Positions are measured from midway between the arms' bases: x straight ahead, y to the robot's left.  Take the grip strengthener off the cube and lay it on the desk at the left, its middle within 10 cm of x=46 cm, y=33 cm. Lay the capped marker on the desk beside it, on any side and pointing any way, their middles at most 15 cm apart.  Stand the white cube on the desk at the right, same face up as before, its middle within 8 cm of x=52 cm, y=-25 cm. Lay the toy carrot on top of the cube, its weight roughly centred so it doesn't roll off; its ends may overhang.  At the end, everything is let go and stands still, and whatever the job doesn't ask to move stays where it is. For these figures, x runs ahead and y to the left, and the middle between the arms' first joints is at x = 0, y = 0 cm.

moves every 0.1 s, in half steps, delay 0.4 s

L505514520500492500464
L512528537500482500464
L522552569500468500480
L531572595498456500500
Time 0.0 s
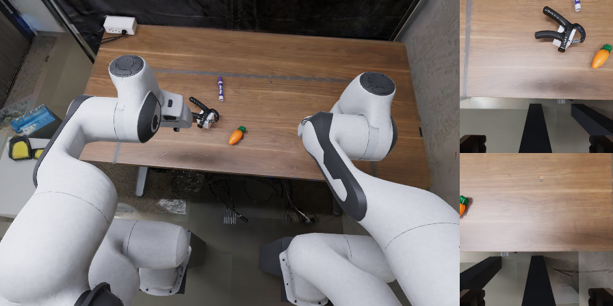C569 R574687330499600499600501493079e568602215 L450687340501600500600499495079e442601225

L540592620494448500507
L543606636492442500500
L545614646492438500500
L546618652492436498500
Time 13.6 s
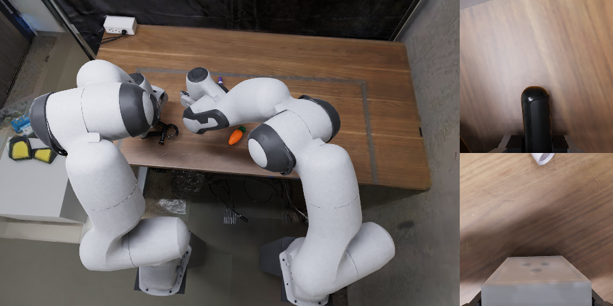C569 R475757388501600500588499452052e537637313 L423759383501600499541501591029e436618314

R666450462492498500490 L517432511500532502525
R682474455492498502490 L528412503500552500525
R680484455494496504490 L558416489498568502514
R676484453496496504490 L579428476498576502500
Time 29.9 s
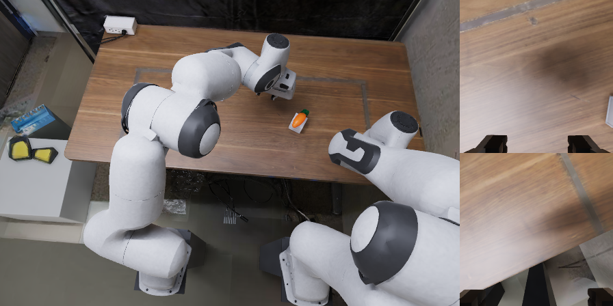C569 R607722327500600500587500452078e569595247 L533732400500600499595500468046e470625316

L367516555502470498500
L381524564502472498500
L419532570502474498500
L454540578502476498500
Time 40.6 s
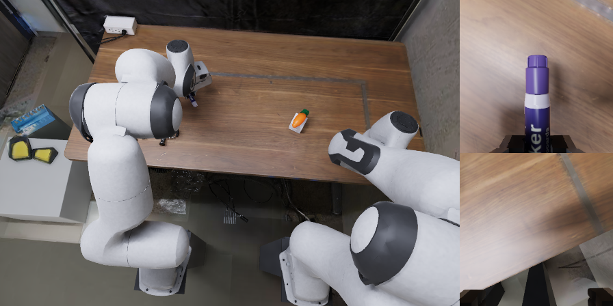C569 R607722327500600500587500452078e569595247 L457749408501600500587499549018e449623319

L489540483500490502490
L494538492500492502490
L496536498500494502490
L496532502500494502490
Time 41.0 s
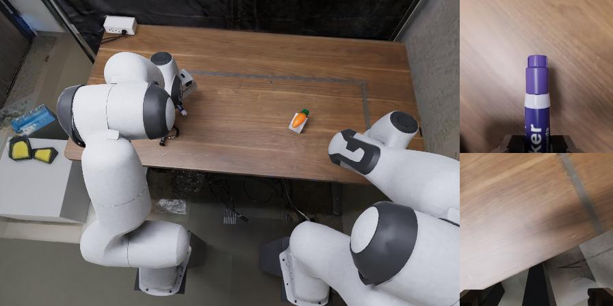C569 R607722327500600500587500452078e569595247 L445753398501600500575500566018e446620317

L496528504500494502490
L496522506
L496520506
L498514508
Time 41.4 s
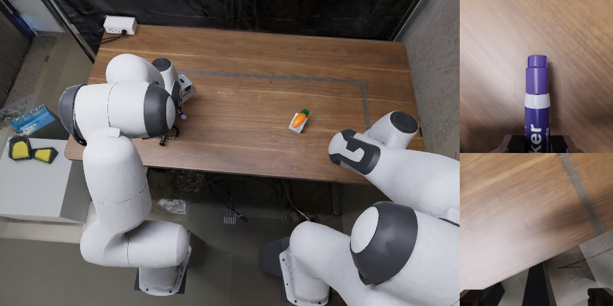C569 R607722327500600500587500452078e569595247 L445758396501600499574500567018e446622318

L499512510
L499508510502496502520
L499508510502496502520
L499506510500496502520
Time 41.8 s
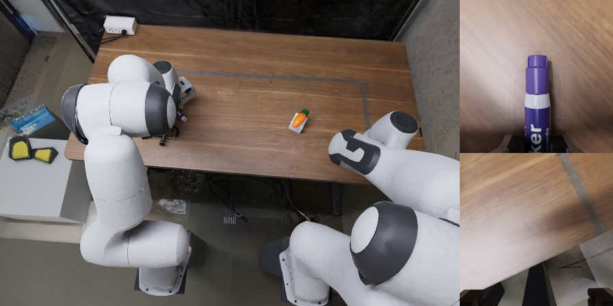C569 R607722327500600500587500452078e569595247 L445760396501600499574500567018e446623319

L498506508
L498480508
L498456508
L498424506
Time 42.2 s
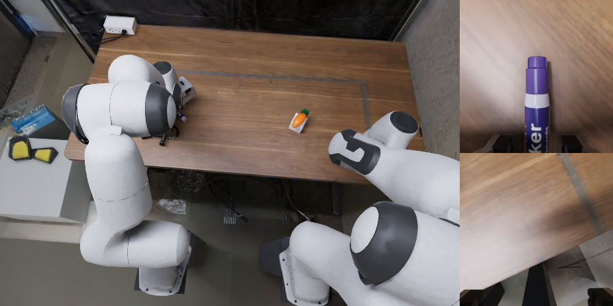C569 R607722327500600500587500452078e569595247 L445760396501600500574499567037e446623319

L498398502
L498394496
L497400490496496502500
L497422484496496502500
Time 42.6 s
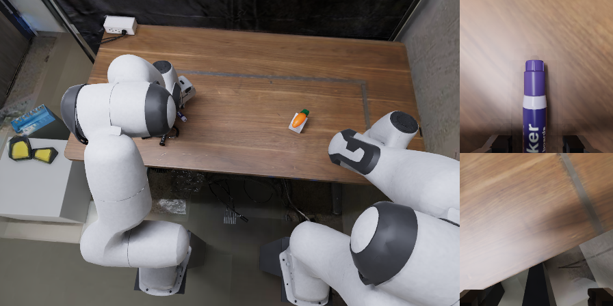C569 R607722327500600500587500452078e569595247 L445758397501600501574499567039e446622318

L497442480496496504500
L497462480494496504500
L497472482494496504500
L499482484494496504500
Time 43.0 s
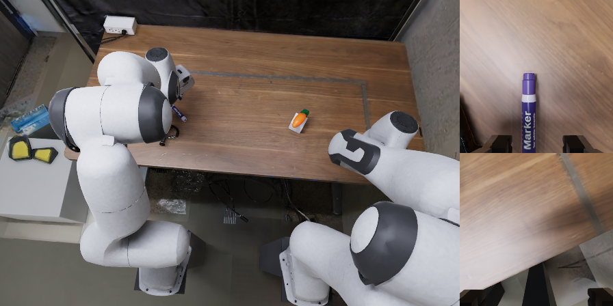C569 R607722327500600500587500452078e569595247 L445743400502600502574497567039e445615312

L499488486494496504500
L499492486494496504500
L499494486496496504500
L499494486496496504500
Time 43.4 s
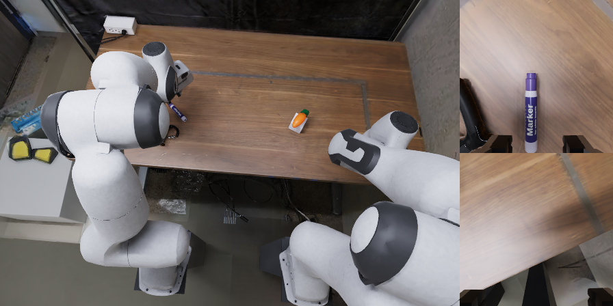C569 R607722327500600500587500452078e569595247 L445738399502600502574497567039e445612309

L499492488496496504500
L499492488496496504500
L499492490496496504500
L499492488496496504500
L499492488496496504500
L499492488496496504500
L499492490496496504500
L499492490496496504500
L499492490496496504500
L497494490
L497494490
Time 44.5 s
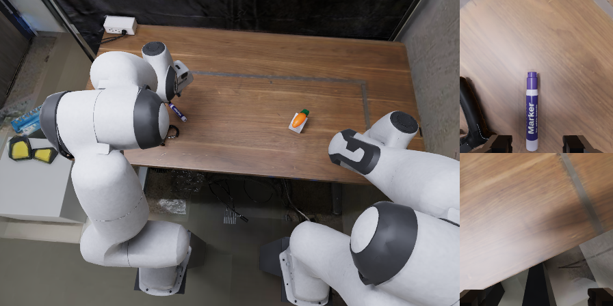C569 R607722327500600500587500452078e569595247 L445738398502600502574498567039e445612308

L498494492
L498494492
L498494492
L498494492
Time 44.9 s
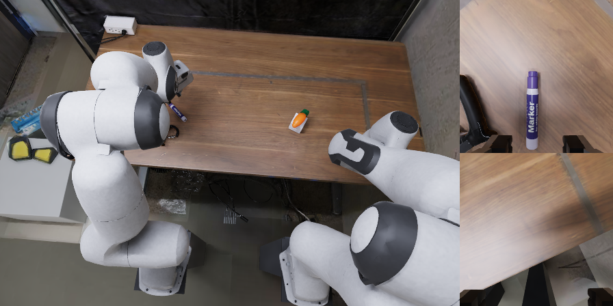C569 R607722327500600500587500452078e569595247 L445738398502600501573498568039e446612308

L498494492
L500496494
L500496496
hold
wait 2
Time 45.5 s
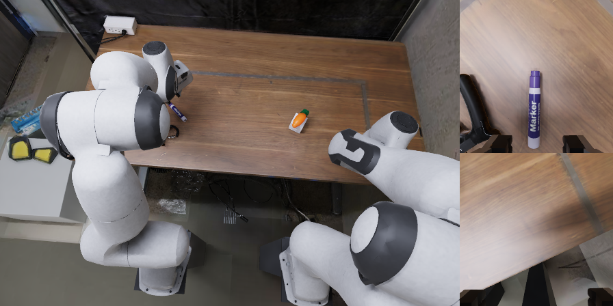C569 R607722327500600500587500452078e569595247 L445737398501600500573499569039e446612307

hold
hold
hold
hold
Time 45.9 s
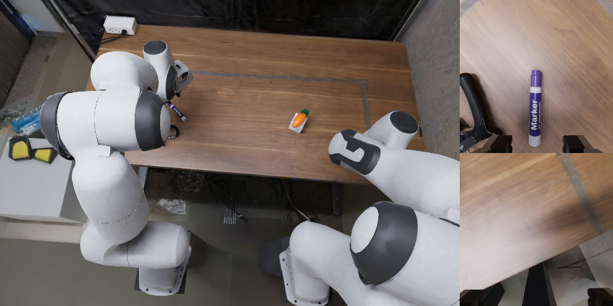C569 R607722327500600500587500452078e569595247 L445737397500600500572500569039e446611307

hold
hold
hold
hold
